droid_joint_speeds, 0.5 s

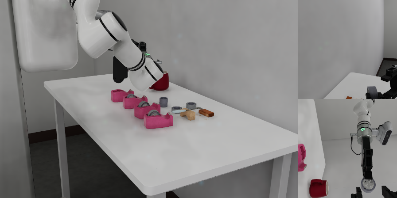R joints 18 94 42 64 -2 57 -229, 341 -16 240, 36 93 4, 3 -5 100, 45. L joints -13 -74 -42 -94 -4 -29 139, 356 54 250, 48 -86 -18, -88 -48 -1, 18. Camera -184 -1149 440, 42 86 -29, 90 -44 0

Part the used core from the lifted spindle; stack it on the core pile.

[0.11, 0.10, 0.01, 0.03, 0.00, -0.18, 0.02, 0.26, 0.00, 0.00, 0.00, 0.00, 0.00, 0.00, 0.00, 1.00]
